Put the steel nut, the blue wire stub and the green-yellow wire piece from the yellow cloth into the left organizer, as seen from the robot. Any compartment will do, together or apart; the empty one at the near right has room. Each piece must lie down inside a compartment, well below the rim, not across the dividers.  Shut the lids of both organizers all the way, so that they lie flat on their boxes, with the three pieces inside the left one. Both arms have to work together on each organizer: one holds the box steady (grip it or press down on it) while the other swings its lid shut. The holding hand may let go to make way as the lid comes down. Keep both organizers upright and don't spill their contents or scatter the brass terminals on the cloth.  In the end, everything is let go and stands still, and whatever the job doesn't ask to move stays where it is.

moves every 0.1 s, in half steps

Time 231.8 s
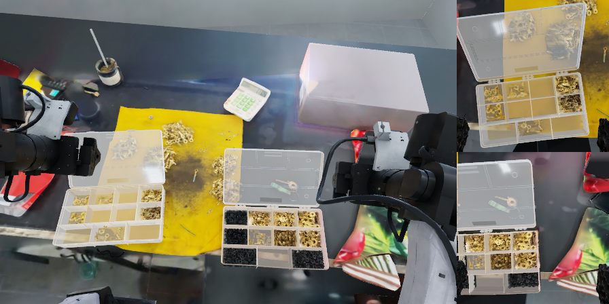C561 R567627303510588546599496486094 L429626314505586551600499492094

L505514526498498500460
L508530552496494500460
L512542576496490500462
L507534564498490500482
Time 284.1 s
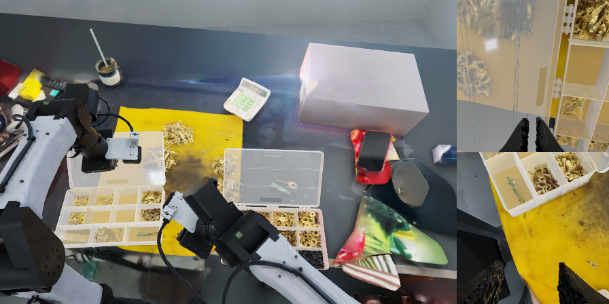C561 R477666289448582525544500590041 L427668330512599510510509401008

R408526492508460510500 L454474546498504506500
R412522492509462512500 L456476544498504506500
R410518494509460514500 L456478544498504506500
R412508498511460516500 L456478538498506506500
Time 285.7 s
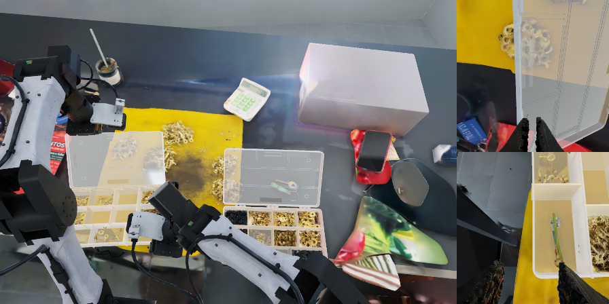C561 R456682286439579503504499600041 L416661351506599514505513401008

R478490501502490510500 L482496493
R480490503502492508500 L484496493
R480490503502494508500 L482496495
R482492503502494508500 L484496495
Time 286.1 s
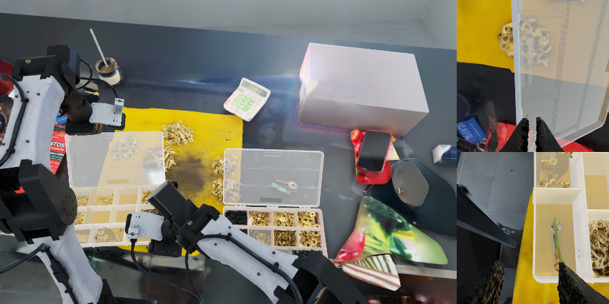C561 R455682286437578503502498600041 L415661351506599513505513401008

R484492503502494506500 L486498495
R490494500502496504500 L492500494
R494496500 L498500496
hold
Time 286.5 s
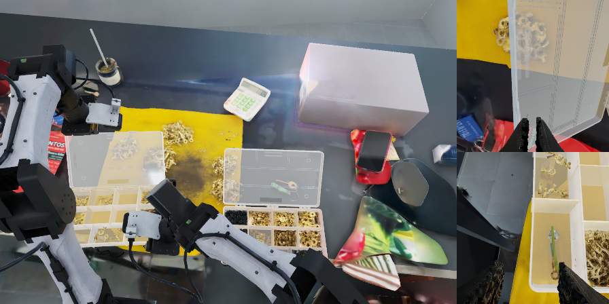C561 R453681287435576502500497600041 L414661350506599512505511401008

hold
hold
hold
R496512498 L500508502500500502540
R490524498 L500516502500500502540
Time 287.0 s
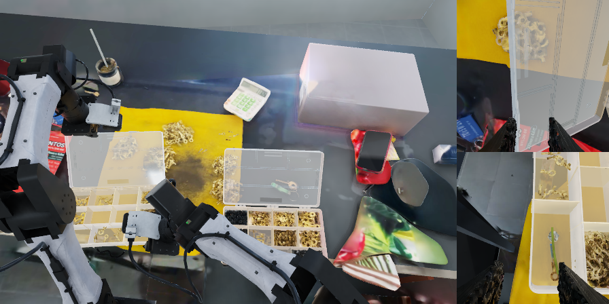C561 R453681287435576502500497600041 L413661350506599511505511401036

R486534501 L500538500496500500540
R488542501498500498500 L502560500494500498540
R494532500 L502554504496500498534
R496528500 L500554510498500500515
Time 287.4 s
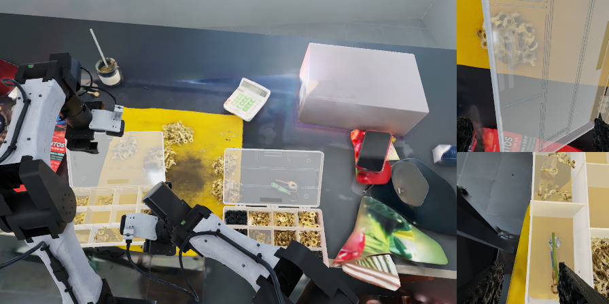C561 R450685287435576501498497600041 L414667348507600506505506400088

R496526498 L501548512
R496530496 L500550510
R502528494 L500540510
R504528494 L501532514504500500500
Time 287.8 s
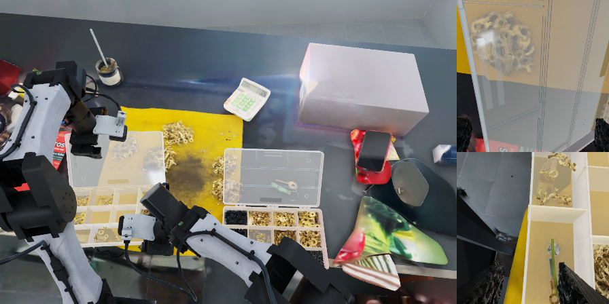C561 R448687287434575502498496600041 L414672348507600505505504400089

R506526496 L499528514
R506530494496502496500 L500532510
R508532494496502494500 L500536508
R508532492496502494500 L500536508500500500500
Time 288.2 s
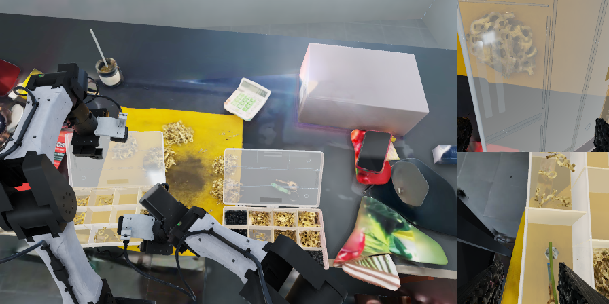C561 R448689288434575502497495600041 L414675348507600505505505400089

R508530492496502494500 L500534508
R508526492496502496500 L500530506
R510524494496504496500 L500524506
R512520493496504496500 L500520506
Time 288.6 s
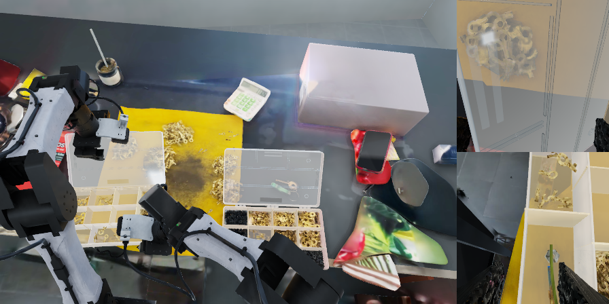C561 R447689288433575502497495600041 L414676348507600504505504400089

R514522491494504494500 L500518506
R516524489494504494500 L500518504
R516524489494504494500 L502518504
R514520491494504494500 L502514504
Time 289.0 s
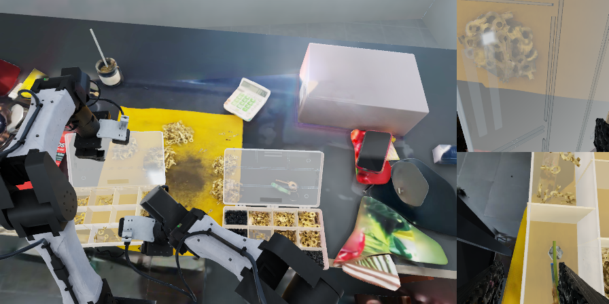C561 R448691287434575501497496600041 L414678349507600505505504400089

R508512496496502496500 L500508504
R502504500 L500502504
R502502500
hold
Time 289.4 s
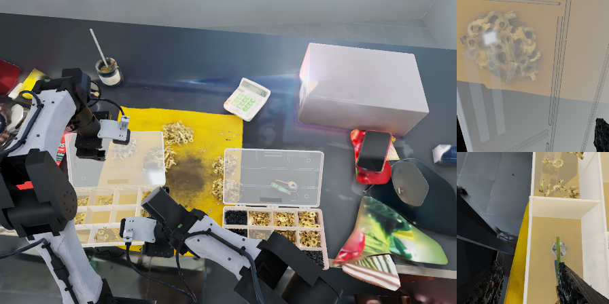C561 R448692287435576501498497600041 L413679349506600506505505400089

hold
hold
R502502500500500498460
R502502500500500498460
R502502500500500498483
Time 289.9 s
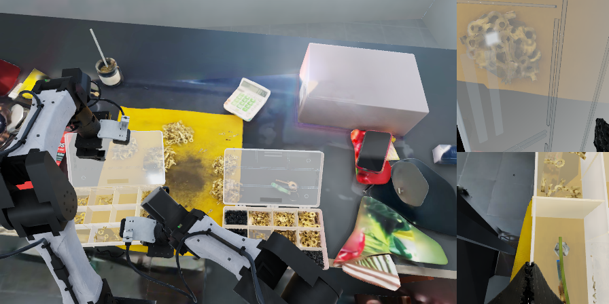C561 R448692287435576500498498600002 L413679349506600506505505400089

hold
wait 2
L501500486
L503498472
L502478462
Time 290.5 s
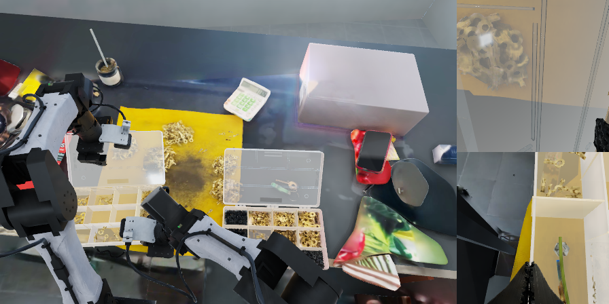C561 R448692286435576500498498600002 L414683346507600501505500400089

L500440466506500500500
L498404458512500501500
L499390438510500502500
L501410438
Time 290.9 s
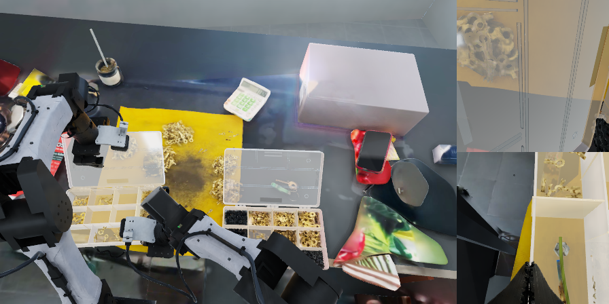C561 R448692286435576500498498600002 L414675342506600505505505400090

L501420428
L502430416
L502440418
L503442402
